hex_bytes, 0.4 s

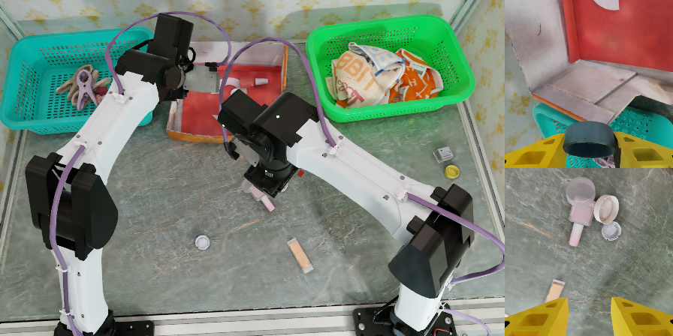R 38 691 275, 3 100 9, 61 -9 79, 29. L -177 699 524, -10 80 59, -6 59 -80, 30. Camera 858, -1 92 39, 100 1 0

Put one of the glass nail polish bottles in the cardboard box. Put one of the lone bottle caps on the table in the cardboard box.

7CB7C99D084D7658C0AFE9D174A9758BB8827BDBC2
